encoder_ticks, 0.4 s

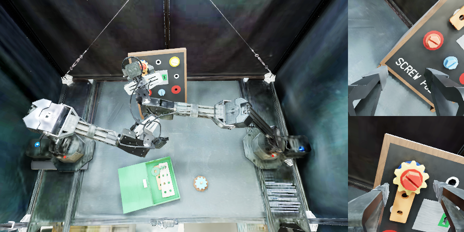R joints -7 40 -44 -74 75 66, 266 106 294, 95 17 -25, 24 -93 27, 58. L joints -11 15 15 52 90 12, 113 118 163, 84 14 -53, 47 -67 57, 48. Camera -286 -20 962, 44 -1 -90, -1 -100 0
1969,2506,1543,1205,2903,2801,58,1923,2222,2216,2645,3070,2182,48

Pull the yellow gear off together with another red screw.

1968,2502,1545,1204,2903,2801,59,1947,2268,2202,2792,3140,2342,48
